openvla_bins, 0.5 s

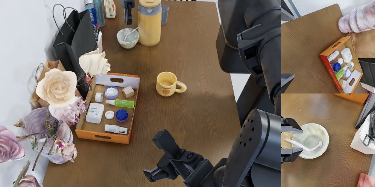R -69 -397 1335, 0 83 56, -32 -53 79, 33. L 44 225 838, -54 9 83, 62 -62 47, 106. Camera 950, -1 -61 -79

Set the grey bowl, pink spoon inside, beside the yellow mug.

120 113 145 122 128 141 82 128 128 128 128 128 128 252
